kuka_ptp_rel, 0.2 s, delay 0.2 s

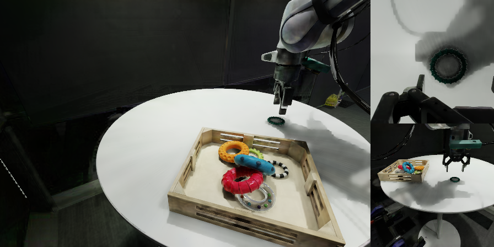R joints 12 25 -17 -108 6 131 -53, 625 -42 58, -2 -2 -100, -72 70 0, 88. Camera 277 566 357, 76 -43 -49, -51 -86 -4

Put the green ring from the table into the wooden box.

PTP_REL {A1 -0.13, A2 0.56, A3 0.17, A4 -0.04, A5 0.17, A6 0.62, A7 -0.07}
